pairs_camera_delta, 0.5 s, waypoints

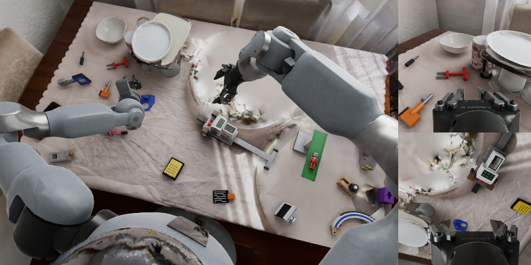R 51 -137 843, -43 18 89, -8 97 -23, 81. L -297 -242 1100, -21 -60 77, 97 -24 7, 27. Camera 1011, 0 -35 -94

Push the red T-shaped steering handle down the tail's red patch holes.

R: position x=+0 y=+1 z=+1 rotation rx=-0.3 ry=+0.1 rz=+0.0 grip=-1 | L: position x=-10 y=-8 z=+7 rotation rx=+1.1 ry=-0.2 rz=-3.9 grip=-1
